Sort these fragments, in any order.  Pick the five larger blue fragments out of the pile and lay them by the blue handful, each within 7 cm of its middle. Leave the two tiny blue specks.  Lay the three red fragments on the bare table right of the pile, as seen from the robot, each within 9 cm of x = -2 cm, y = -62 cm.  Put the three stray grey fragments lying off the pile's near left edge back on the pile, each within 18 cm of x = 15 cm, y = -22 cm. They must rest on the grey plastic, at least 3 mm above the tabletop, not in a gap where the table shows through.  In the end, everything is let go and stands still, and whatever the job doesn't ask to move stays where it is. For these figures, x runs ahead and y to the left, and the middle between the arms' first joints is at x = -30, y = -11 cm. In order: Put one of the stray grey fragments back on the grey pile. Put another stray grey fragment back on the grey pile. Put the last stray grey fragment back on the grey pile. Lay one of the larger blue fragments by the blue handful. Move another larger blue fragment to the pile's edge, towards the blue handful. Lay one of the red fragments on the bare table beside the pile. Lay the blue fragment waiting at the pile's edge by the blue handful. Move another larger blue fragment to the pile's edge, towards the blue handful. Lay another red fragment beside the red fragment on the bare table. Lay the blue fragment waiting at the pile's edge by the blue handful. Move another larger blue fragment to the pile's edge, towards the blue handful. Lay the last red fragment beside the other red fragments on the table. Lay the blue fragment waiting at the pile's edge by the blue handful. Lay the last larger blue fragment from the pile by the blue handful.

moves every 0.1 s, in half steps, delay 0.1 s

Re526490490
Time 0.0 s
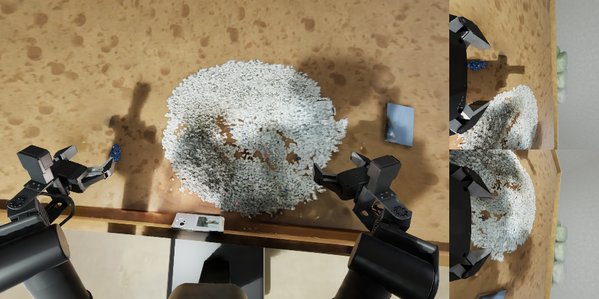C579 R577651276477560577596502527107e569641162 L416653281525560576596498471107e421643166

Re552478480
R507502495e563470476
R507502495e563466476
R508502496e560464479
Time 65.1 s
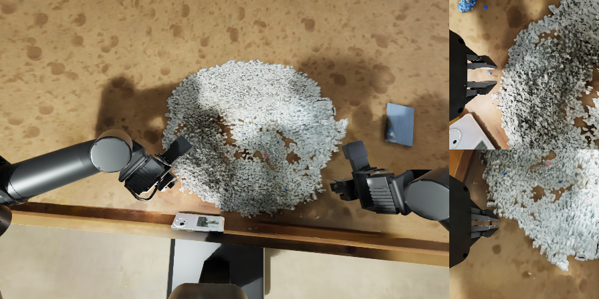C579 R598682256499600510598498521011e626578195 L457687262502600502572500431029e390602240

R578516521500520503490
R562524516500516500490
R531528507500510500490
R509528502500508500490
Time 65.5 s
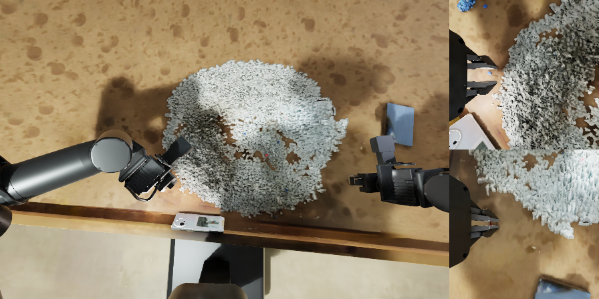C579 R613685260500599511600499508011e626578195 L457688262502600502572500430029e390602240

R498516499
R498506499
hold
hold
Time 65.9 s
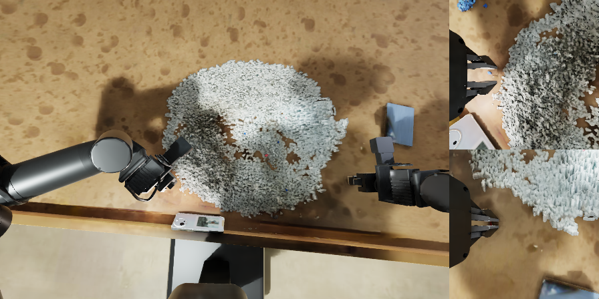C579 R614688260500599510600499505011e626579196 L457688262501600502572500430029e390602240

L496502499499500502492
L493506497499500502492
L491506498500500500494
L491506498
L491506498
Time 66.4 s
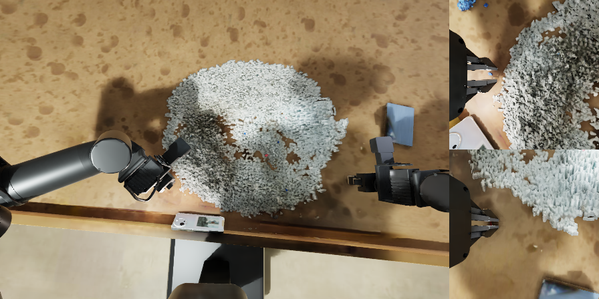C579 R613688260500599511600499505011e626579196 L455689262501600501572500430022e389602239

L494504498
L496504499
L498504499
L498504499
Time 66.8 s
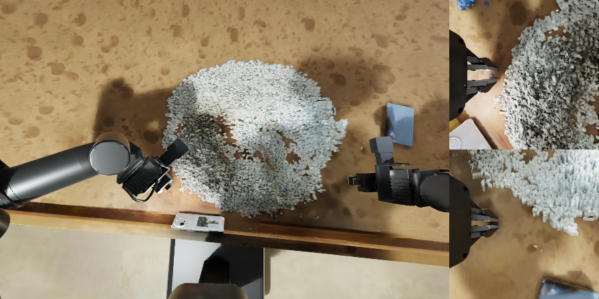C579 R613688260500599511600500505011e626579196 L454691261501600501572500430022e388603238

L498504499
L500500500
hold
L500498500
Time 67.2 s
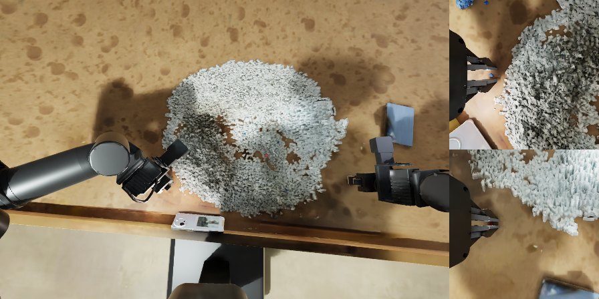C579 R613688260500599511600500505011e626579196 L454691261501600501572500430022e388603238

hold
L500500500500500500479
L500500500500500500479
L500500500500500500489
L500500500500500500494
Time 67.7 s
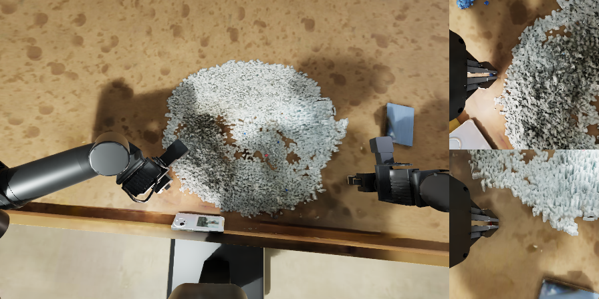C579 R613688260500599511600500505011e626579196 L454691261501600501572500430007e388603238

L500500500500500500494
L500500500500500500494
R500500500500500500514 L498484503500494500494
R500500500500500500508 L493466505501490498494
R496482499500496500505 L461462536507482498494
R490464500 L433466562507474498494
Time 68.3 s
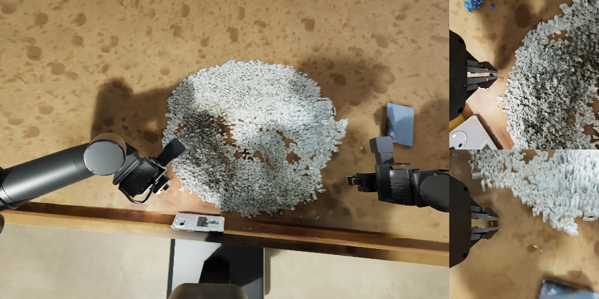C579 R613688260500599510600500506018e626578196 L452687261501600501575499434007e386601237

R452458505500492500520 L406476579507466498494
R414464505500486500520 L399486585508464496494
R379476503499482502513 L398494583510466497494
R368486502499480502500 L406498576507468498494
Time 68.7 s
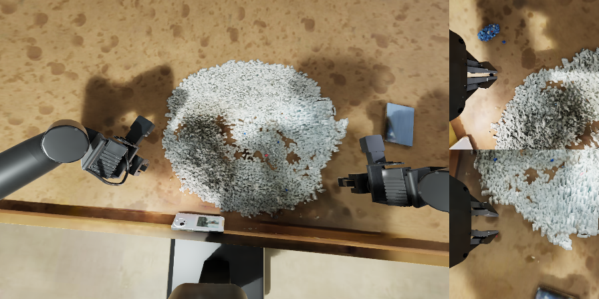C579 R601682259500600508599499512036e626578197 L434684275503600505588500452007e378595231

R364492501499480502500 L426506561506472499494e491504485
R364496497498482503500 L442512551506478499494e497512490
R371502494496482502500 L473524522502486497494
R381504492497482500500e472548557 L491524508501490498494
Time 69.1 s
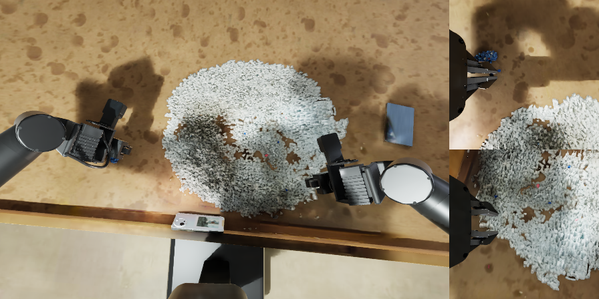C579 R574680259499600507597499524038e623583207 L420687286503600509595500468007e376595228

R401510490499484502500e473548543 L503514502
R417516485498488503500 L502504504
R456518485497492500500 L502498504
R480520487499494502500 L502498504
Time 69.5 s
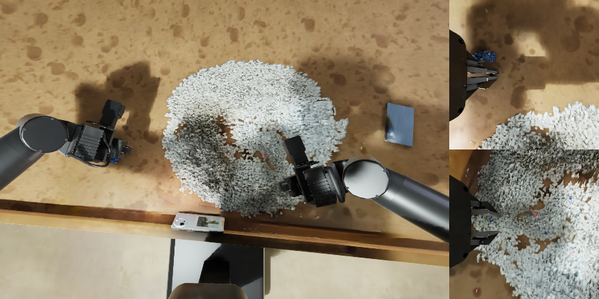C579 R556682257498600505594500533038e618590216 L419689287503600509596500471007e377596228

R495514491 L502498504
R498504496 L503498502
L503498502
L503498502
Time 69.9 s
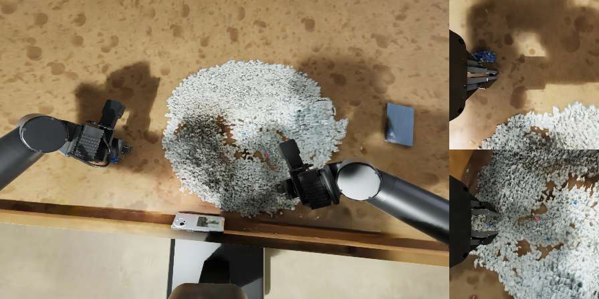C579 R555684256498600505594500535038e617591217 L419689287503600510596500471007e377596228

L502496504
L502496504
L502498501
L502498501
L500498503
L500498503
L500498503
L500498503
L500498503
L500496503
L500498503
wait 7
R502502497
R504506495
R506510492
R505510491
R505510491498502499482
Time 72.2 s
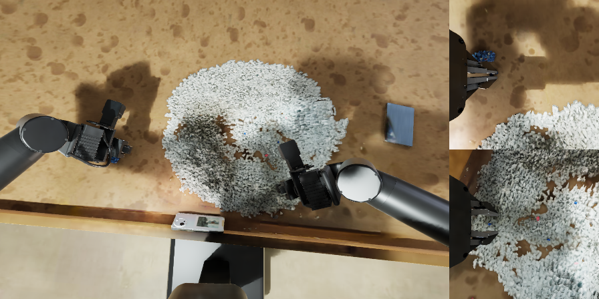C579 R555685256498600506594500535038e617592216 L419689287503599510596500471007e377596228

R505510491498502499482
R506510489498500499489
R506510489
R505508491
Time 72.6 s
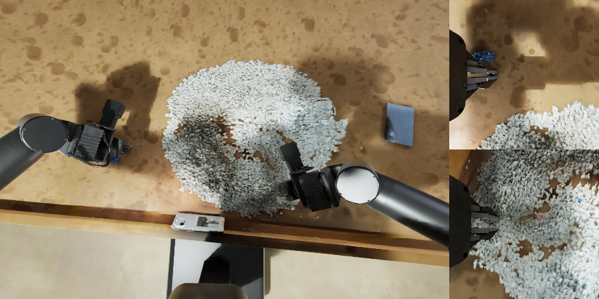C579 R556687255498600505594500535021e618592216 L419689287503599510596500471007e377596228

R502508491
R502510491
R502510491
R503510493
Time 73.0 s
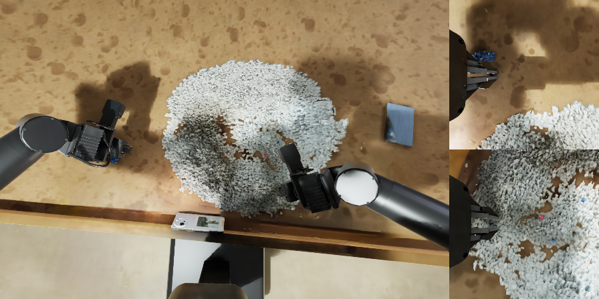C579 R556688254498600505594500535021e618592215 L419689287503599510596500471007e377596228

R503508493
R503508493
R503510493
R503510493
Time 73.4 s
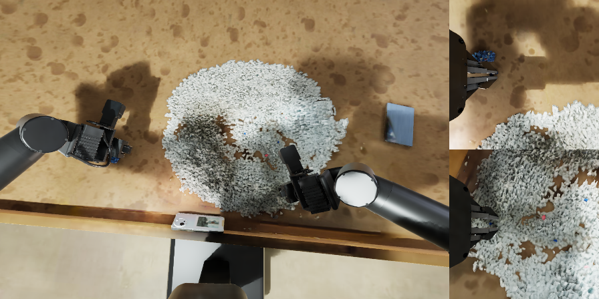C579 R556689253498600505594500535021e618592215 L419689287503599510596500471007e377596228

R500500500
hold
hold
hold
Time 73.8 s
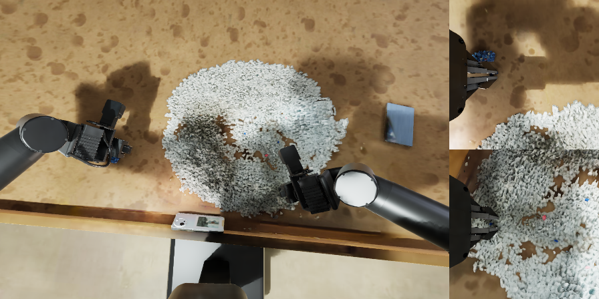C579 R556689253498600505594500535021e618592215 L419689287503599510596500471007e377596228

hold
R502502501
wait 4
R500504500501500506500
R500504500498498509500
R504502498498500506479
R504502498499502502479
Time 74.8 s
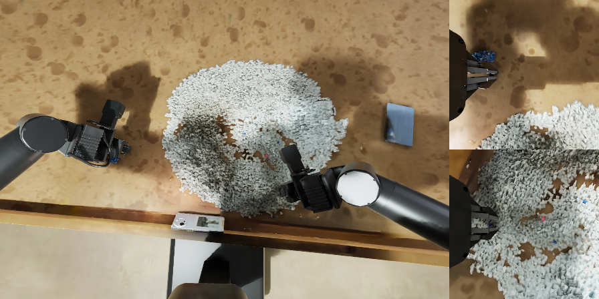C579 R556689253494600504593504536016e618592215 L419689287503599510596500471007e377596228

R507504498498502499490
R504504498498500499495
R504504498500500500495
R504502498500500500495
